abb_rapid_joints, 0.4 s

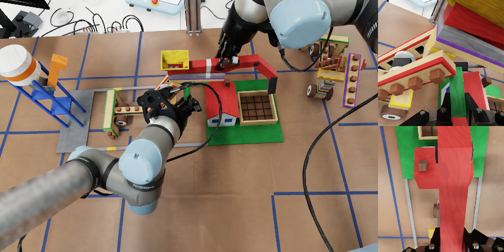R joints 98 -70 75 -97 -73 96, 614 -74 294, -1 31 -95, -100 -2 0, 24. L joints -113 -108 -125 18 93 -34, 553 18 206, 78 -26 -57, 2 -90 43, 18. Camera 192 -19 828, 41 5 -91, 0 -100 -5
T_ROB_R: MoveAbsJ [97.5,-70.1,75.0,-97.4,-73.0,96.4], vmax, fine, tool0;
T_ROB_R: g_MoveTo 23.9;
T_ROB_L: MoveAbsJ [-112.7,-107.7,-124.9,17.9,93.4,-34.3], vmax, fine, tool0;
T_ROB_L: g_MoveTo 18.3;

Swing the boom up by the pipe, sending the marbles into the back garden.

T_ROB_R: MoveAbsJ [95.1,-70.8,78.3,-99.4,-68.1,94.0], vmax, fine, tool0;
T_ROB_R: g_MoveTo 0.1;
T_ROB_L: MoveAbsJ [-113.4,-107.8,-124.5,17.1,94.7,-33.6], vmax, fine, tool0;
T_ROB_L: g_MoveTo 0.0;
